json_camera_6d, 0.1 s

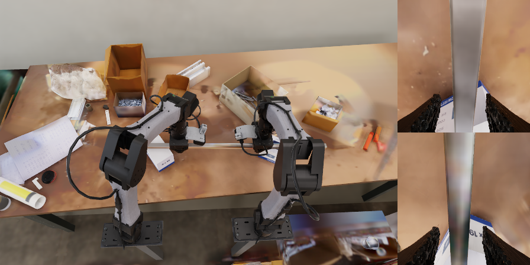R 229 50 943, 0 54 84, 0 -84 54, 49. L -73 51 945, -2 55 84, 1 84 -55, 49. Camera 912, 1 -53 -85
{"right": {"position": [0.229, 0.050, 0.943], "rotation": [-1.000, 0.000, -0.003, -0.002, -0.842, 0.540], "gripper": 0.049}, "left": {"position": [-0.073, 0.051, 0.945], "rotation": [1.000, 0.002, 0.018, 0.008, 0.836, -0.548], "gripper": 0.049}}

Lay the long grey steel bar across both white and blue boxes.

{"right": {"position": [0.227, 0.047, 0.917], "rotation": [-1.000, 0.002, 0.000, -0.002, -0.820, 0.572], "gripper": 0.050}, "left": {"position": [-0.079, 0.045, 0.917], "rotation": [0.999, 0.016, 0.037, 0.008, 0.821, -0.570], "gripper": 0.050}}
